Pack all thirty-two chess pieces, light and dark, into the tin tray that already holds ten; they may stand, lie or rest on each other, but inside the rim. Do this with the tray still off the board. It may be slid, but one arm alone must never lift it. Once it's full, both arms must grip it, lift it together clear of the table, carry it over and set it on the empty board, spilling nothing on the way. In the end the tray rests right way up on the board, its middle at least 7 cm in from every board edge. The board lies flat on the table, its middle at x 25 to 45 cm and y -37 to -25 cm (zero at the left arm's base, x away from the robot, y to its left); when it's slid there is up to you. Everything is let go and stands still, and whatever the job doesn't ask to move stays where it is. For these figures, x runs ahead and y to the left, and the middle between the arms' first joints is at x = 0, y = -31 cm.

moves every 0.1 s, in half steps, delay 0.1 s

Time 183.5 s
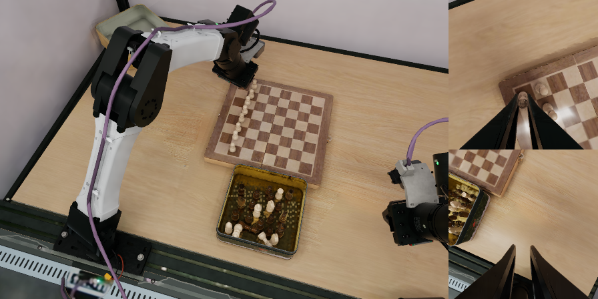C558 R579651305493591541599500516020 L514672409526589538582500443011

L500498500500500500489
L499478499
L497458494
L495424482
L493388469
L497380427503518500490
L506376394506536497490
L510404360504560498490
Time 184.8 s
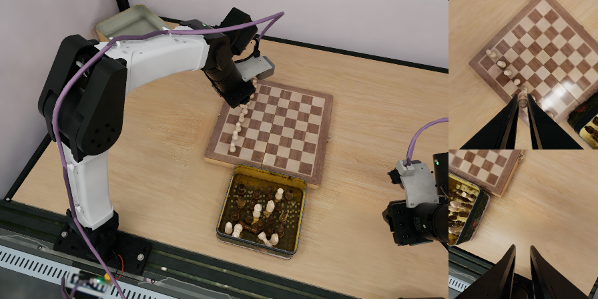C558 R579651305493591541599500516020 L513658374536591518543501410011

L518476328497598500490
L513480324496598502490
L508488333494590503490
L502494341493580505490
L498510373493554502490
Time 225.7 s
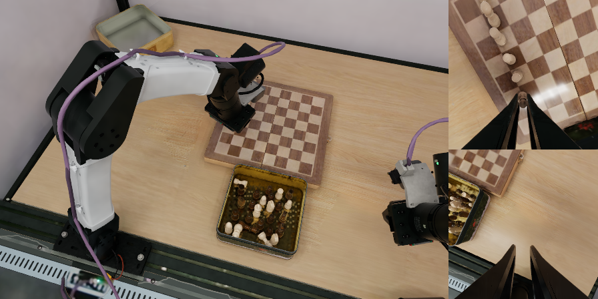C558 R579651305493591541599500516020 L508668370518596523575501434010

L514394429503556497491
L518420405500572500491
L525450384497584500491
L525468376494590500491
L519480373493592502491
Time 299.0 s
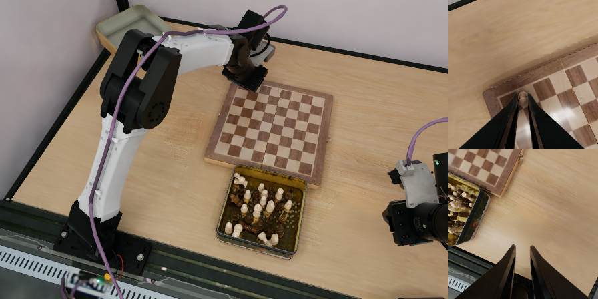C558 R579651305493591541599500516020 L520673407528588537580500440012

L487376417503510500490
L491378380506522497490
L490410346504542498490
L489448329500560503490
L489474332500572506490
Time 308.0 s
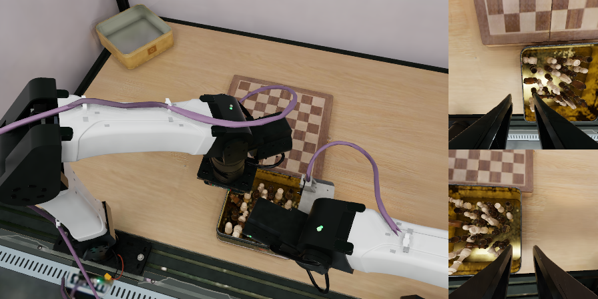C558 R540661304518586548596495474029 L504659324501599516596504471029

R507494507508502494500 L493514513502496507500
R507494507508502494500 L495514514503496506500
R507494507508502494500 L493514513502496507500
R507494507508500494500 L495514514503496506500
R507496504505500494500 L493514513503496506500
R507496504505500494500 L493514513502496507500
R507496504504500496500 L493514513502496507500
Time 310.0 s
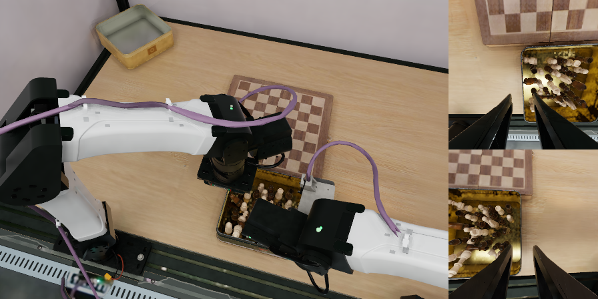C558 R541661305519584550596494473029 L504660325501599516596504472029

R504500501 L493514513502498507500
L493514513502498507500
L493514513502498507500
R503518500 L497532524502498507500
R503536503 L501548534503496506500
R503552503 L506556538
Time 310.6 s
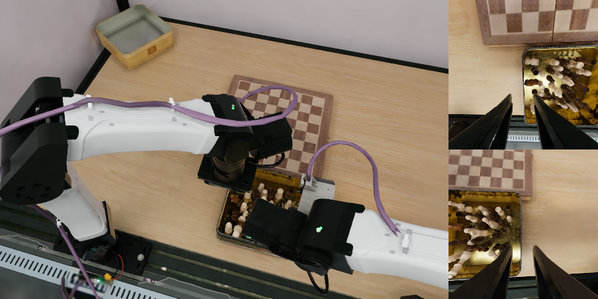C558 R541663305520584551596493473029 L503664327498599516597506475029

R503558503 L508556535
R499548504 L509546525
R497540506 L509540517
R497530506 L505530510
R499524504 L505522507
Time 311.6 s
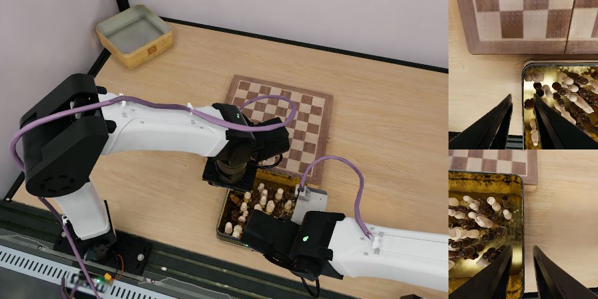C558 R540672305519584551596495473029 L505672330499599517597505475029

R508506500 L494508503
R508506500 L494508503
R508506500 L494508503
R508506500 L494508503
R508506500 L496508504
R508506500 L496508504
R506504500 L497506503
L499502501
hold
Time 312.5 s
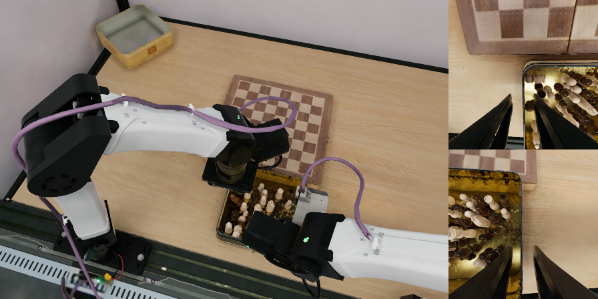C558 R541672305520584551596494473029 L504673331498599517596506474029

hold
R500500500500500500470 L499502501500500500470
R500500500500500500470 L499502501500500500470
R500500500500500500485 L499502501500500500484
hold
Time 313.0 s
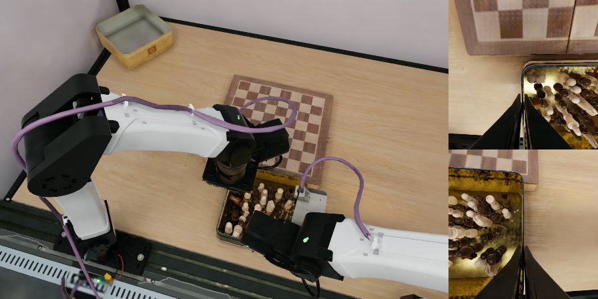C558 R541673305519584551596494474003 L504673331498599517596506474003

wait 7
R500492500 L497494500
R500484500 L497486500
R500468500 L497470500
R500452500 L499454501
R501428501 L500428503
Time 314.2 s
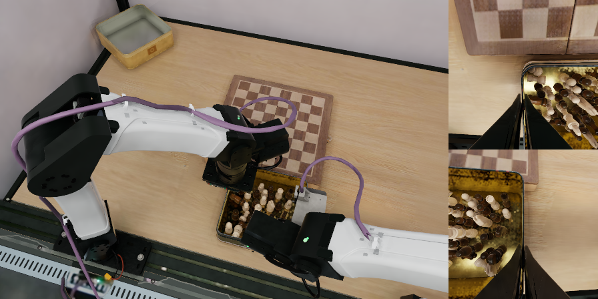C558 R541671305520584551596492474003 L505672331498599517596506473002

R500410503 L500406506
R504400528 L501398528
R508402551 L505398551
R512426582 L509424579
R516452597 L515450596
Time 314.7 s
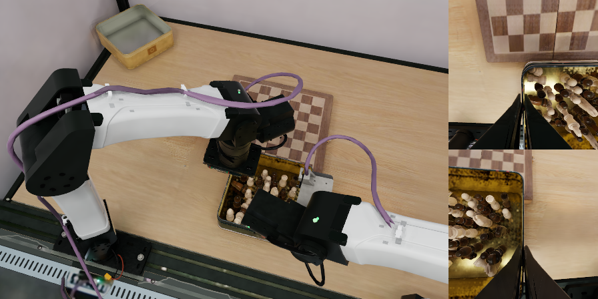C558 R542658313521583551596492473003 L506658339498598517596506473002

R521474604 L518474601
R514486608 L517482606
R508486611 L511482609
R509484614502496504498 L510480610
R509484617502496504498 L511478611
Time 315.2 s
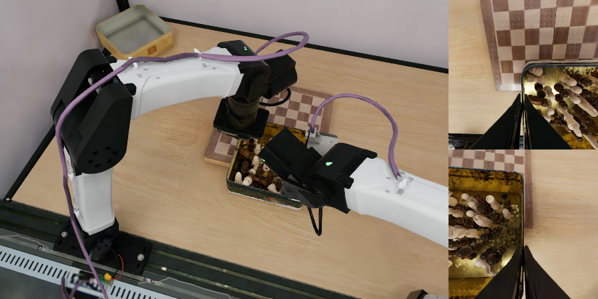C558 R547658333522584549596492472003 L511659359499599516596505471002

R510484618503496506498 L513478613
R510484613504496504498 L511478609
R511484606503494503498 L511476603503494500498
R509484596503494503498 L508478592503494500498
R506486588503494503498 L506480582503494500498
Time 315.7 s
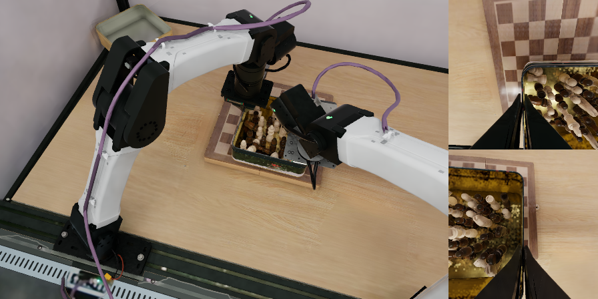C558 R550659352522585548595492471003 L514660379498599515595506471002

R504494569503494503498 L502490562503494500498
R502500557503494503498 L500496550503494500498
R502502540504494501498 L500500533503494497498
R500502530504494501498 L500496527506494497498
R499492524507494501498 L501488520506494497498
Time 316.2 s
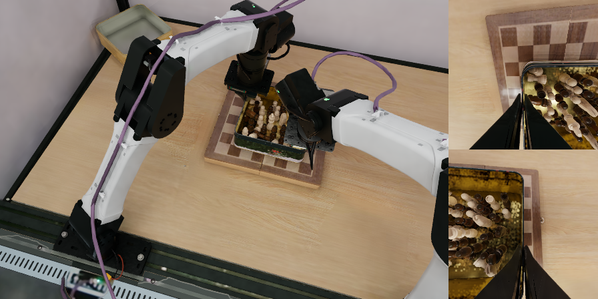C558 R550662358521586547596493472003 L515663385497599514595507471002

R501488523507494501498 L499484516506494497498
R501486520506496500498 L501484514504494496498
R501486520506496500498 L501484514504494496498
R501486520506496500498 L501484514504494496498
R501486520506496500498 L501484514504494496498
R502486518506496500498 L501482514504494496498
R502486518506496500498 L501482514504494496498
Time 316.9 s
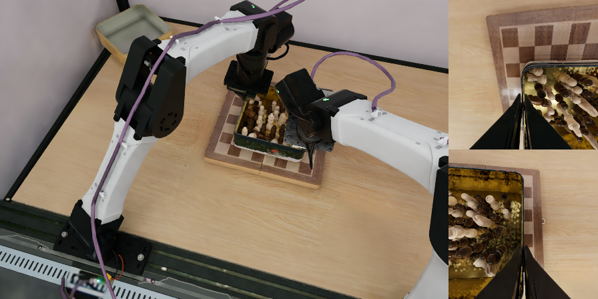C558 R550663359520585548596493472003 L515663385497599514595507471002

R501486517506496500498 L502484513504494496498
R501486517504496501498 L500484511504494496498
R501486517504496501498 L500484511504494496498
R501486517504496501498 L500484511504494496498
R502486515504496501498 L500484511504494496498
R502486515504496501498 L500484511504496496498
R501486514 L502484510504496496498
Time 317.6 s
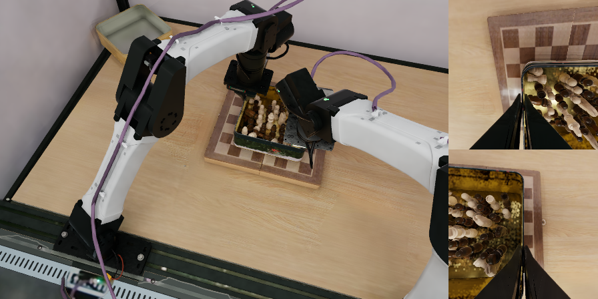C558 R550662359520585548596493473003 L515663385497599514596507472002

R499488513 L502486510503496497498
R500488511 L502486507
R499488510 L502488507
R499490507 L502490504
R499490507 L502490504
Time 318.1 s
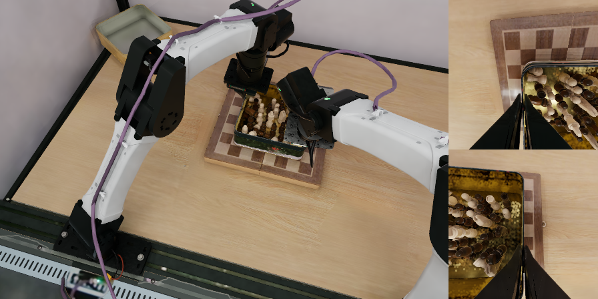C558 R550662360520585549596493473003 L514662386497599515596508472002

R499490507 L502490504
R499490507 L502490504
R499490507 L502490504
R499490507 L502490504
R500490506 L502490504
R500490506 L502490504
R499492504 L503494503
R499494501 L503494503
R499496501 L503496500
L503498500
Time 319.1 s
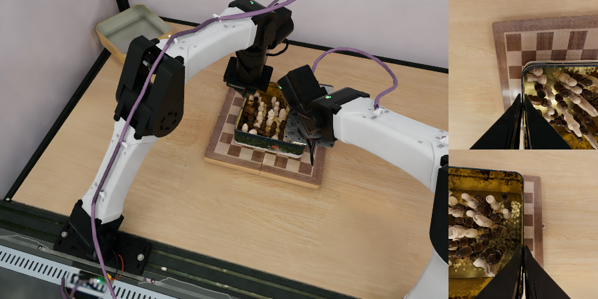C558 R550661361520584550596493474003 L514661387497599516596507473002

hold
L503498500
R500506500 L503506500
R500514500 L503516500
R500522500 L503524500
R500530500 L503530500
R499532499 L503532500
R500530500 L503530500
R500526500 L503526500
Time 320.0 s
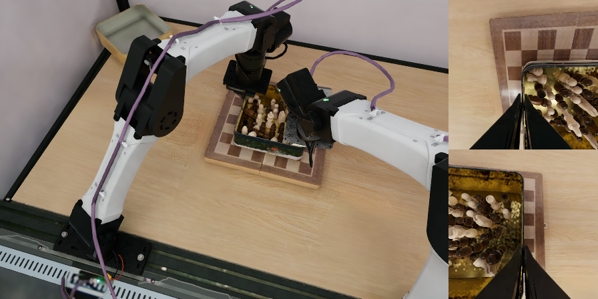C558 R550664361520585549596493474003 L514665387497599515596507473002

R500524500 L503524500
R500520500 L503520500
R499522499 L503522500
R498522496 L501522499
R498520496 L503522497
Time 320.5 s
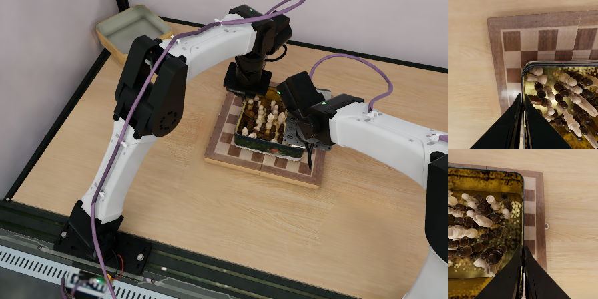C558 R551666361520584550596493474003 L514666387497599516596507473002

R498520496 L501520496
R497520494 L501520496
R498520493499502501528 L501520496500500500528
R497520494499502501528 L501520496500500500528
R498520493499500501523 L501520493500500500523
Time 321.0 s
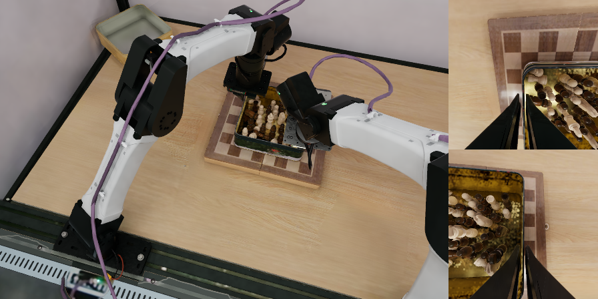C558 R551666362520584551596493474029 L513667389498599517597506477029

R497520494 L508516486
R497520494 L513516477497508500500
R497516497 L515512475497510500500
R497506497 L515502475497510503500
R496494496 L515488475497510503500
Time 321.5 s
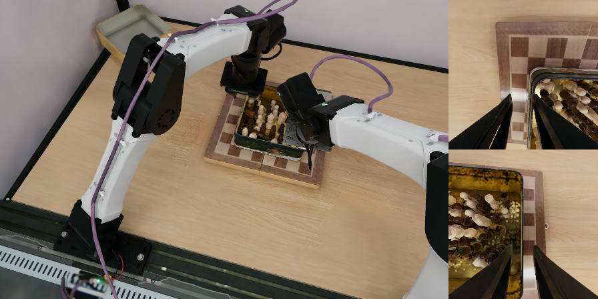C558 R551666361520584550596493473030 L513668390498599517597506478029

R496466496 L515458475497510500500
R494436497 L516430477497510500500
R492402500 L515406475499510501500
R493380499 L510398471494510503500
R506380473 L486416454489510509500
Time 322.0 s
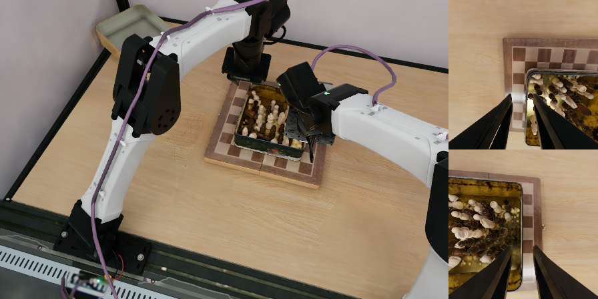C558 R550655363520584550596493473030 L515648392503597524598502478029

R519388450 L464438439485510513500
R538420418 L429474418481510518500
R547446402 L413480414486512512500
R547472405 L418472418493512505500
R542492411 L441460440504514496500
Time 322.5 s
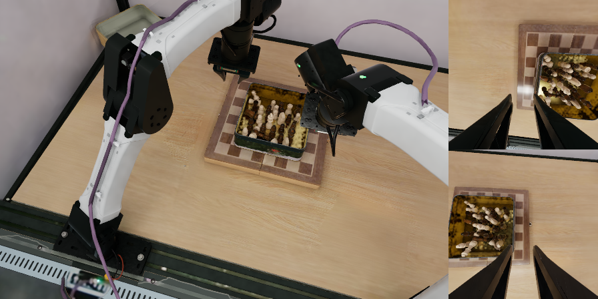C558 R558640350520584551596494472030 L499643381494599514598508481029

R526498440 L476468464508516491500
R515504457 L492494471503518497500
R505504474 L506508476499518499500
R502506483 L511510480499516499500
R498506487 L513504480499516499500
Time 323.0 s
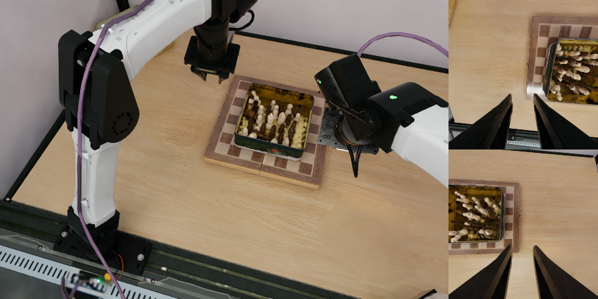C558 R561640344521584550596493472030 L495641379496599516598507480029

R497504489 L515502481499514499500
R497504489 L513498480500514497500
R497502489 L515498478500514497500
R497504489 L515498478500514497500
R497502489 L515498478499514499500
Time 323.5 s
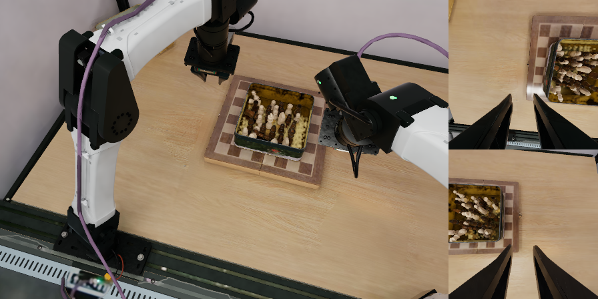C558 R561640344521584550596493472030 L495641379496599516598507480029

R497502489 L515498478499514499500
R495502490 L515498478499514499500
R495502490 L515498478499514499500
R497502492 L513498477499514499500
R495502490 L515498478499514499500
R495502490 L513498480499514499500
R497502492 L513498480499512499500
R495502490 L513500480499512499500
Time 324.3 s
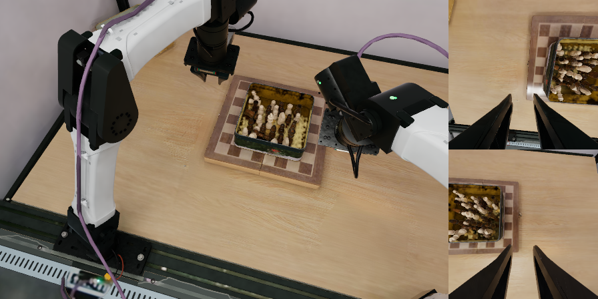C558 R561640344521584550596493472030 L495641379496599516598507479029

R495502490 L513498480499512499500
R497502492 L513498480499512499500
R495502490 L513498480499512499500
R495502490 L515498481499512499500
R495502490 L513498480499512499500
R495502490 L512498484499510499500
R495502490 L512500484499508499500
R497502492 L512502484499508499500
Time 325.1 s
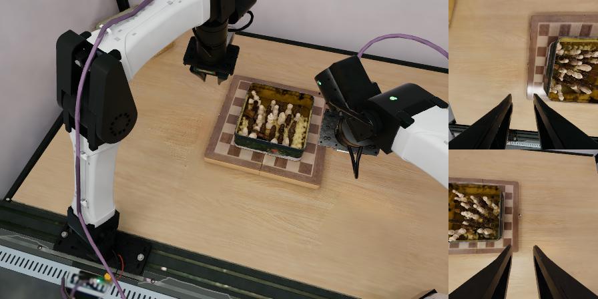C558 R561640343521584550596493472030 L494641379496599517597507478029

R496500496 L512502484499508499500
R493500499 L512502484499508499500
R493502502 L514500485499508499500
R493502502 L514500485499508499500
R493502502 L512500487499506499500
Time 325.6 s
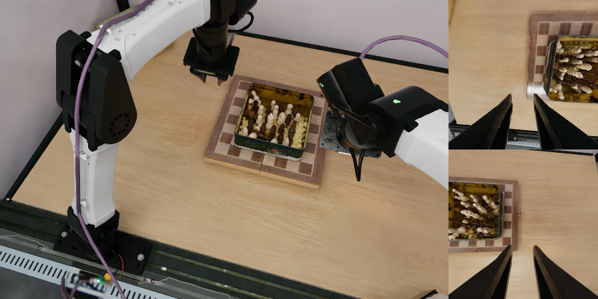C558 R561640343520584550596493472030 L495641378496599517597507477029

R493502502 L508500491
R493502502 L507500493
R493502502 L507500493
R494502503 L507500493
R496502502 L508500491
L507500493
L504500493
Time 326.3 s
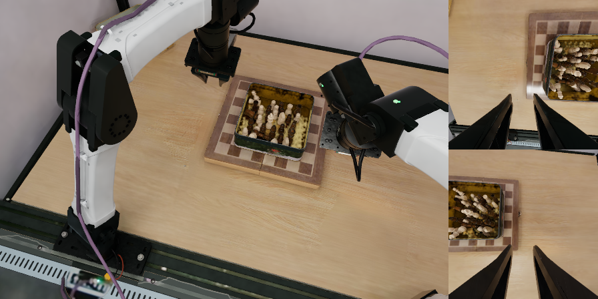C558 R561641342520585550596493473030 L496641378497599516597507476029

R497500503 L503500494
R499500504 L501500496
R499500504 L501500496
L501500496
L501500496
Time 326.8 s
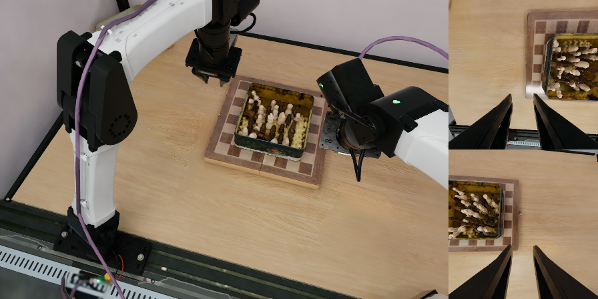C558 R561641342520584550596493473030 L496641378497599516597507475029

L501500496
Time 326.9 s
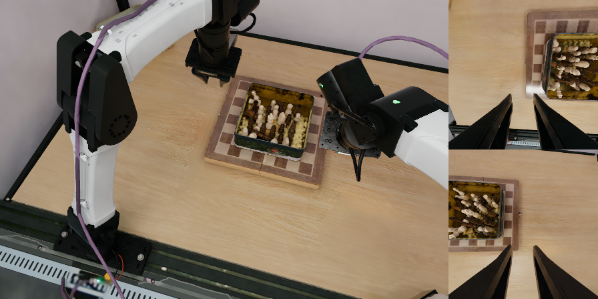C558 R561641343520584550596493473030 L496641378497599516597507475029

done
